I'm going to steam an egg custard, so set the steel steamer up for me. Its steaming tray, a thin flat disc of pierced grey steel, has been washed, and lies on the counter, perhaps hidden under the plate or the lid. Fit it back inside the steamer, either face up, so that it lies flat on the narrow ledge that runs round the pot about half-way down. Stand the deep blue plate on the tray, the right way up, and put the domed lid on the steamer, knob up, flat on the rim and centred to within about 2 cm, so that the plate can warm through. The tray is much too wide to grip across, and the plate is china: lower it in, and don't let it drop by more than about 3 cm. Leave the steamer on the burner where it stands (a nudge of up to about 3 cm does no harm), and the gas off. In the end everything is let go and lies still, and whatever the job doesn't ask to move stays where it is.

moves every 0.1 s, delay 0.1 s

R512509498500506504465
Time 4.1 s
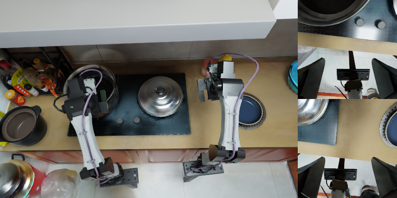C563 R561710359495588547599500510087 L428709347498588548600498509087

R523518496499511507465
R523518495499511507478
R522515495502511509500
R522513496505512510500
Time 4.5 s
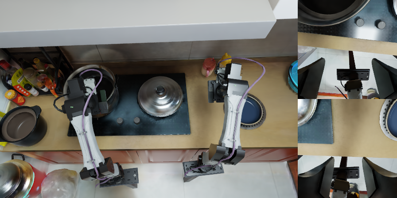C563 R569717358496591542600505498052 L428709347498588548600498509087

R519511496505510509500
R521513496505511509500
R521514498505511510500
R518513497505510509500
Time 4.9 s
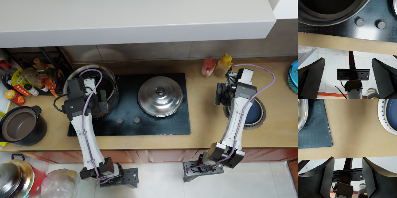C563 R578724356494590543598514483052 L428709347498588548600498509087

R522514497504511510500
R523516498504512510500
R519515498504510510500
R522520498503511511500
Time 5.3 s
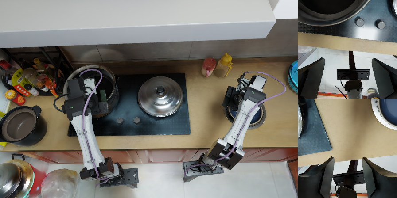C563 R587729354494589545592522469052 L428709347498588548600498509087

R524523499502512512500
R521521500502510512500
R524522498501512512500
R524523498502512513500
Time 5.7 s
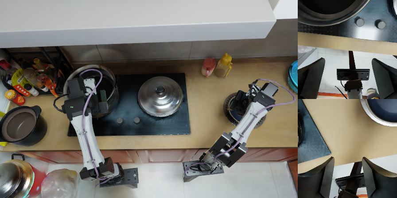C563 R596736352492588546585530456052 L428709347498588548600498509087

R521520497502512512500
R522522496502512513500
R523523496502513513500
R520520497502512512500
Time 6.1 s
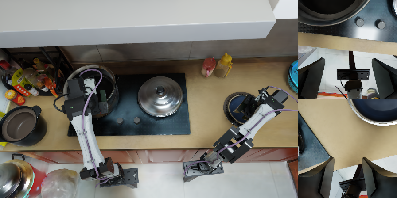C563 R606742350491588547575537445052 L428709347498588548600498509087

R523523495502513513500
R523523495502514514500
R521520496502512513500
R523521495502513513500
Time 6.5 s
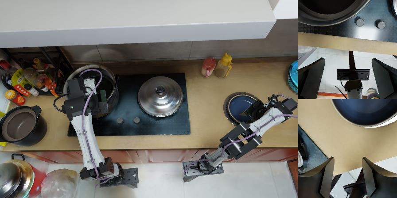C563 R615750347489587548562544434052 L428709347498588548600498509087

R525519496503514512500
R524513498504513510500
R528513497504514510500
R527512498504514510500
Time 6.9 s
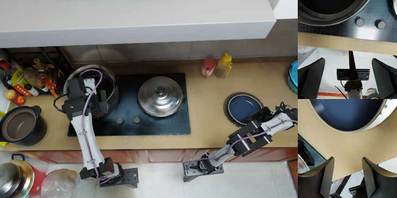C563 R623758343487586549547549426052 L428709347498588548600498509087

R525512498504513510500
R516508500503510508500
R512505501503508507500
R511502502504507507500
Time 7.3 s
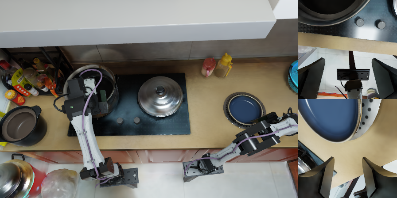C563 R631764341488585551534552421052 L428709347498588548600498509087

R512503502504507507500
R510505500503507507500
R507504500503506507500
R506502502503505506500
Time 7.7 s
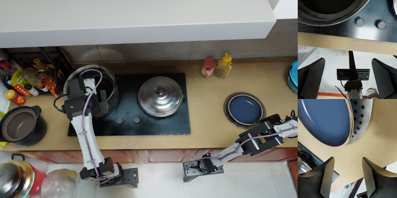C563 R635766340488585552527553420052 L428709347498588548600498509087

R507501502503505505500
R507501502503505505500
R507501502503505506500
R505500502503504505500
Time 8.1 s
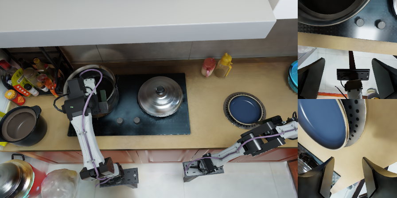C563 R637768340488584552523554419052 L428709347498588548600498509087

R501499503503503505500
R499497503503502504500
R498497504503501504500
R498497504503501504500
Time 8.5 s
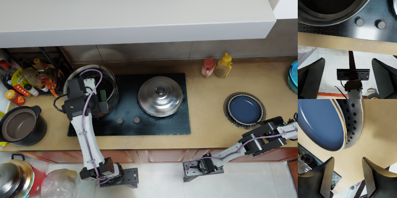C563 R639768340489584553521554419052 L428709347498588548600498509087

R498497504503501504500
R498498503502501504500
R497499501501501504500
R496499500500500503500
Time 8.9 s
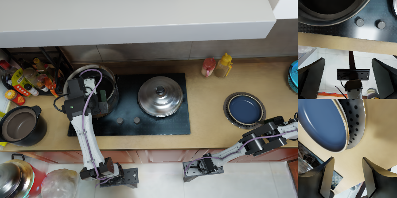C563 R639768341488583555520556420052 L428709347498588548600498509087

R495499499
R496499499
R497500499
hold
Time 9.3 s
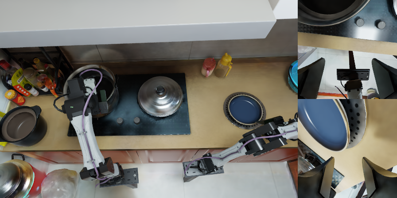C563 R638768341487582555519557420052 L428709347498588548600498509087

hold
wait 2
R500511509
R500519517
R500525521
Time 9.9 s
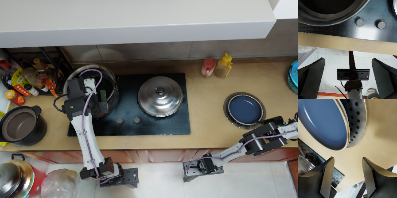C563 R638768341486582555518557420052 L428709347498588548600498509087

R500521518
R499520515
R500519512
R499520512
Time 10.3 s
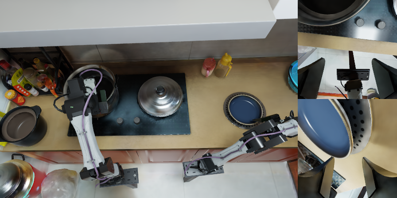C563 R638772346485582555518557420052 L428709347498588548600498509087

R497521513
R498517510
R499514509
R499513509
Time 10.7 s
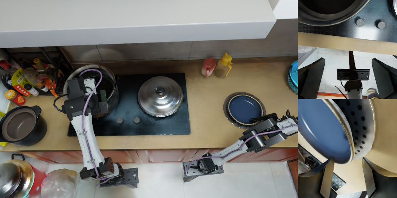C563 R637776348485582555518557420052 L428709347498588548600498509087

R498513510
R496515510
R496514509
R497513506
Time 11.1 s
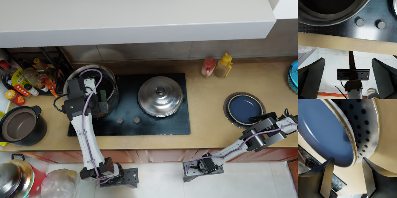C563 R637777351485582555518557420052 L428709347498588548600498509087

R498511504
R499510503
R498509502
R498510502
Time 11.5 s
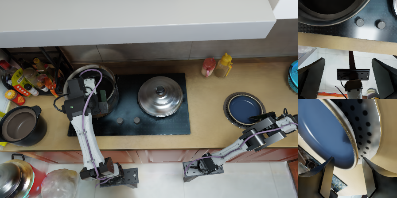C563 R637777351485582555517557420052 L428709347498588548600498509087

R498509502
R498508502
R500505501
R501503500
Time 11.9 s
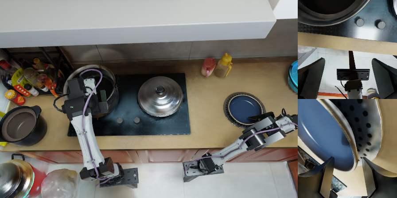C563 R636779352485582555518557420052 L428709347498588548600498509087

R502502499
R501501498
hold
hold
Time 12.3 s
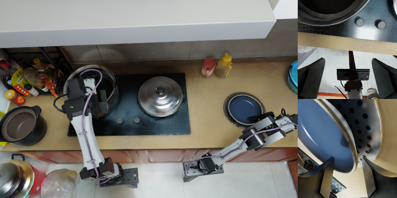C563 R636780352486582555518557420052 L428709347498588548600498509087

hold
hold
R499503499500500501474
R500506498500500501474
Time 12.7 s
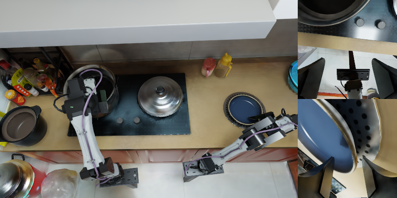C563 R636780352486583555518556419047 L428709347498588548600498509087

R500509498501500500484
R501509497
R502506498
R504502500
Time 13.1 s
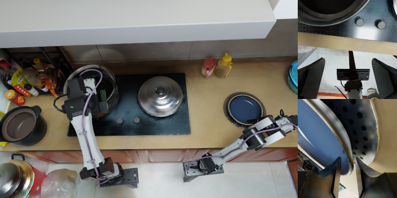C563 R635783351485583554517556419026 L428709347498588548600498509087

R504499501
R503499500
R503499500
R502499500
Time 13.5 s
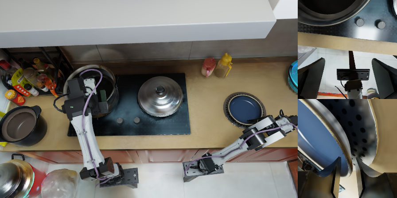C563 R636783352485583554518556419026 L428709347498588548600498509087

hold
hold
hold
hold
hold
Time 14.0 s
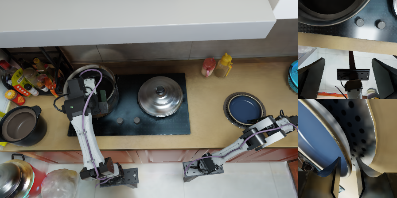C563 R636783351486583554518556419026 L428709347498588548600498509087

hold
R500499501500500500474
R500499501500500500474
R500499501500500500488
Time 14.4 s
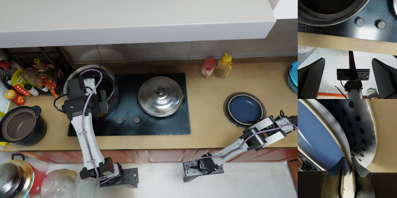C563 R636783351486583555518556419008 L428709347498588548600498509087

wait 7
R501481500
R501464500
R495453498500498500497
R487444497502496500497
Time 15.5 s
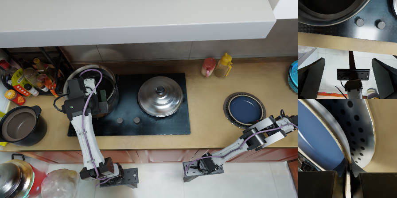C563 R636782351486584552518554418003 L428709347498588548600498509087

R472446495504491500497
R461448492506487499497
R453451490507484498497
R458459493507487500497
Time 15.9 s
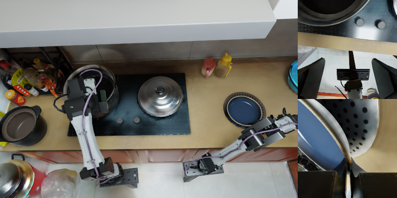C563 R632776347482585549524552418003 L428709347498588548600498509087

R455466493506486501497
R453471493506485501497
R445472490506483502497
R454470493506486502497
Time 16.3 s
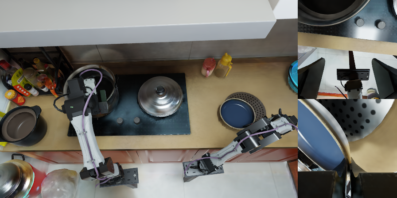C563 R621774342476585546535552422003 L428709347498588548600498509087

R454471493506486502497
R452473491506485502497
R444476488505484502497
R452476491505487503497
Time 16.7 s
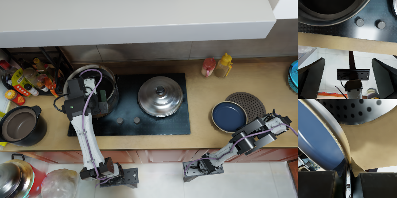C563 R611773339470585543547553429003 L428709347498588548600498509087

R451478489504487504497
R450482488504486504497
R444485485503485504497
R451495488503487504497
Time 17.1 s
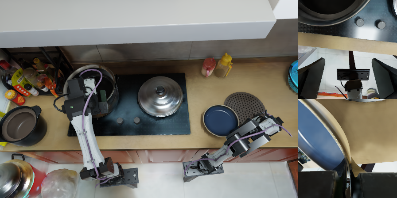C563 R600773335465585539557553437003 L428709347498588548600498509087

R462502491503491504497
R475502495503495504497
R485504500503497502497
R490504503504499502497
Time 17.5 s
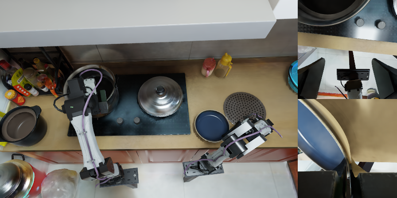C563 R591777331460584535562554442003 L428709347498588548600498509087

R489506503503500503497
R486502501502500505497
R485501501501500507497
R485500501501500507497
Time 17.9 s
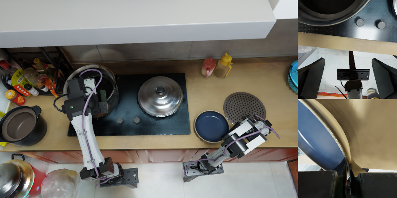C563 R592781332462585537564552444003 L428709347498588548600498509087

R485501501501500507497
R484499500501500507497
R484499500501500506497
R486501500501500506497
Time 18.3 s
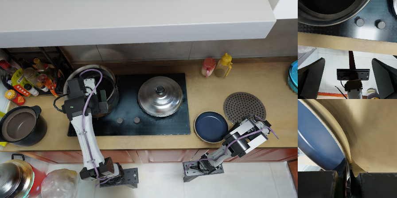C563 R592783332461585536564553444003 L428709347498588548600498509087

R487503500501500505497
R488501500501500505497
R489499500501500504497
R490498500501500503497
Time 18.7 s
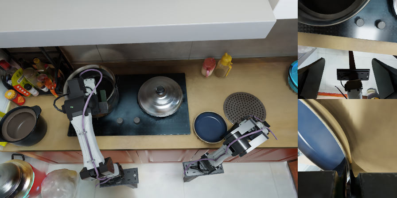C563 R591784332460584537562555444003 L428709347498588548600498509087

R490498500501500503497
R490498500501500503497
R490498500501500503497
R491498499500500503497
R493498499
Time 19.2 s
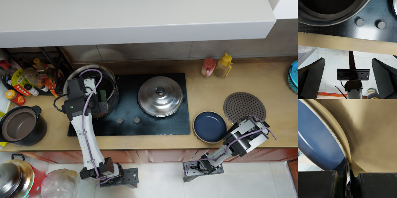C563 R590784332459583538561556444003 L428709347498588548600498509087

R494498499
R494498498
R495498498
R496498498
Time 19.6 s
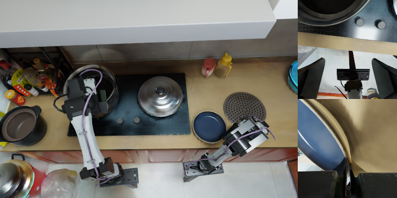C563 R589784332458582538561557445003 L428709347498588548600498509087

R497498498
R497498498
R497498498
R498498498
R498498498
R498498498
R498498498
R498498498
R499498498
R499498498
R499498499
